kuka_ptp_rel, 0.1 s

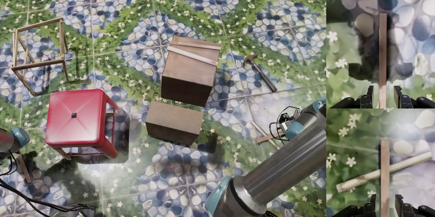R joints 43 -43 119 -163 -89 23, 434 -582 65, -2 4 -100, 94 34 0, 35. L joints 128 -42 122 -170 -90 5, 296 715 57, 0 1 -100, -55 84 0, 37. Camera 124 -25 1156, 36 2 -93, 3 -100 -1

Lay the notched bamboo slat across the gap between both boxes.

R: PTP_REL {A1 0.01, A2 0.01, A3 0.03, A4 -0.05, A5 0.00, A6 0.01}
R: GRIP(35.4)
L: GRIP(37.5)
